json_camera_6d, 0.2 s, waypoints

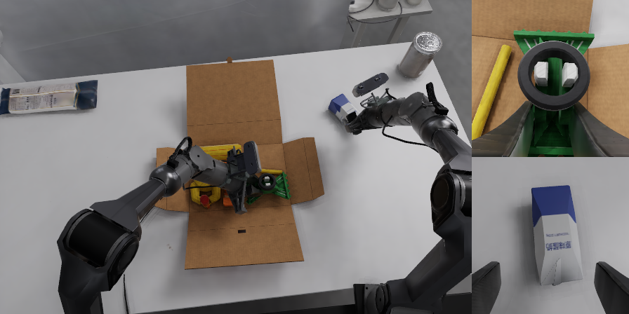R 322 -109 920, -19 -9 98, 89 -43 14, 74. L 50 74 878, 67 28 69, 12 87 -47, 25. Camera 875, -3 -43 -90
{"right": {"position": [0.322, -0.109, 0.920], "rotation": [-0.407, -0.899, -0.160, 0.893, -0.429, 0.137], "gripper": 0.074}, "left": {"position": [0.050, 0.074, 0.878], "rotation": [0.734, -0.401, -0.548, 0.122, 0.872, -0.474], "gripper": 0.025}}

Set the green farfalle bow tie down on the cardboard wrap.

{"right": {"position": [0.322, -0.111, 0.927], "rotation": [-0.395, -0.906, -0.152, 0.891, -0.418, 0.175], "gripper": 0.074}, "left": {"position": [0.051, 0.074, 0.882], "rotation": [0.748, -0.358, -0.559, 0.096, 0.891, -0.443], "gripper": 0.000}}
